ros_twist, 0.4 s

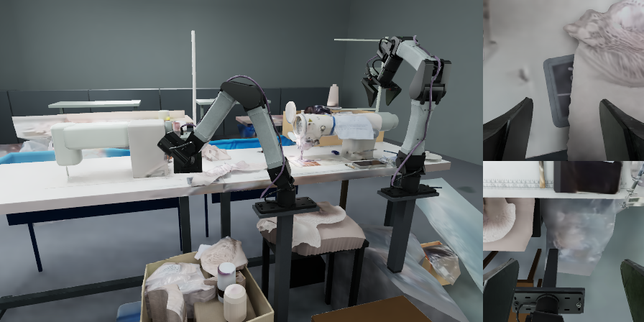R 274 -293 317, 49 0 -87, 3 -100 1, 86. L 318 535 64, 93 -20 -32, -20 -98 2, 56. Camera -827 626 438, 92 -25 -29, -26 -97 0

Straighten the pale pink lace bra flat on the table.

right_twist: {linear: {x: 0.000, y: 0.000, z: 0.000}, angular: {x: 0.00, y: 0.00, z: 0.00}}
right_gripper: {position: 0.087}
left_twist: {linear: {x: -0.015, y: -0.006, z: -0.053}, angular: {x: 0.00, y: 0.00, z: 0.00}}
left_gripper: {position: 0.056}
